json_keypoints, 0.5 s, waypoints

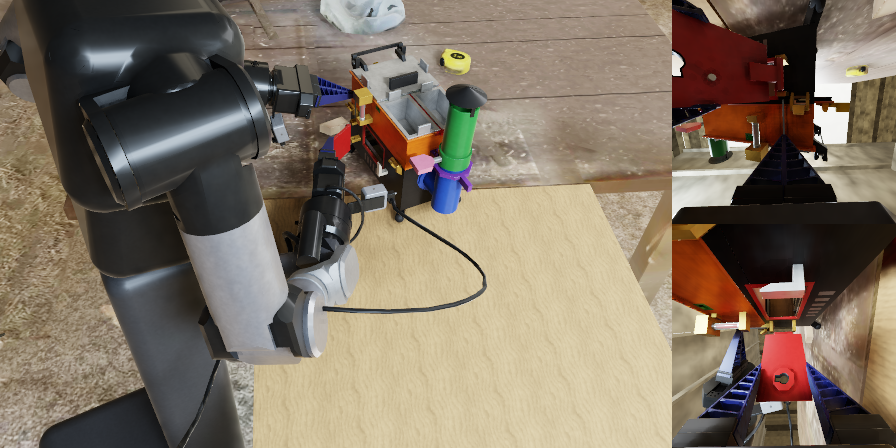R 322 125 90, 57 82 0, 0 0 -100, 62. L 384 170 174, 91 -31 -26, 32 95 0, 2. Camera -108 -718 895, 32 61 -73, 89 -46 0
{"right": {"points": [253.2, 26.9, 90.0, 322.2, 125.0, 131.0, 322.2, 125.1, 49.2]}, "left": {"points": [274.1, 207.5, 205.8, 387.2, 180.2, 174.3, 380.1, 159.6, 174.4]}}

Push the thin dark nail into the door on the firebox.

{"right": {"points": [260.8, 26.9, 91.2, 329.6, 125.3, 111.0, 329.4, 125.2, 70.6]}, "left": {"points": [274.0, 207.7, 206.3, 386.7, 179.5, 174.8, 380.2, 160.6, 174.8]}}
